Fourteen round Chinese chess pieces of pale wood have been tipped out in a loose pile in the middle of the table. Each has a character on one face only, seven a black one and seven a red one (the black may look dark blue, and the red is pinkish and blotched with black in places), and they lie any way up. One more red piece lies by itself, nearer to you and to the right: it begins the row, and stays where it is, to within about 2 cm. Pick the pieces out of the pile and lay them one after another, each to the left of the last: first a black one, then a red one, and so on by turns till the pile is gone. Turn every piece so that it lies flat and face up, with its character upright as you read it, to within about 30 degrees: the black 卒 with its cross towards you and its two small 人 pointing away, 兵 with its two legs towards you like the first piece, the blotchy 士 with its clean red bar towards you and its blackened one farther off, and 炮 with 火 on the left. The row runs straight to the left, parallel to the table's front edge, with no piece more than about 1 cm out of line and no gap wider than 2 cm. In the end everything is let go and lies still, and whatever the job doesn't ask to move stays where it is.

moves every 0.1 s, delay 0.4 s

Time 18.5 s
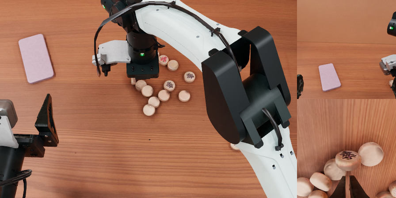C564 R496674348499600500497500600006 L444631315505507600600499496091

R496499500499500502500 L500502500
R491499500499500505500 L500503501498500500500
R487499500499500507500 L500503501
R484499500498500509500 L500503501
R484499497497500509500
R483499497496500510500
R485500497496500509500
R486500497496500508500
R489500498497500506500
R492500499498501505500
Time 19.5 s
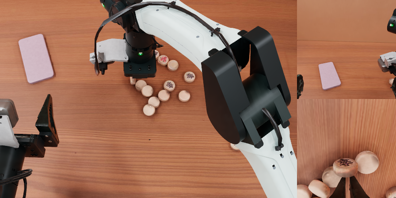C564 R493674348493600500497499600006 L444632315505508600600498496091

R491480502502501506500
R491461503505500508500
R513461497504505506500 L509500502499502500500
R534462490504510504500 L518503505497503500500
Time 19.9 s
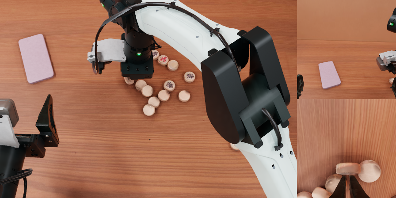C564 R490674348488599498496501600006 L444632315505509600600498496091

R556466484502517502500 L535512511489507500487
R573473485501524499500 L544520516483508500487
R582478485500529496500 L553524521475509502479
R582480484500532495500 L556525523472511504485
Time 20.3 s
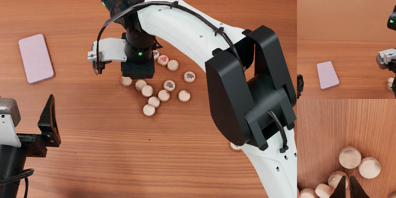C564 R492671346487599500497500600006 L447632315508510599600499493091

R580481483500532495500 L560522525472513506478
R580482483500532495500 L565520525472515507485
R578483484501529495500 L569522523472518509487
R576485484501526495500 L573521523474519509493
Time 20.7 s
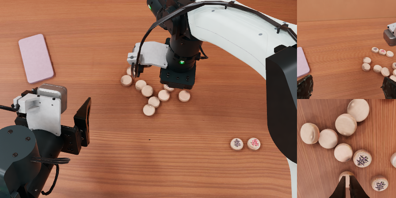C564 R516667337491600499518502598006 L465642320523535591597499476068

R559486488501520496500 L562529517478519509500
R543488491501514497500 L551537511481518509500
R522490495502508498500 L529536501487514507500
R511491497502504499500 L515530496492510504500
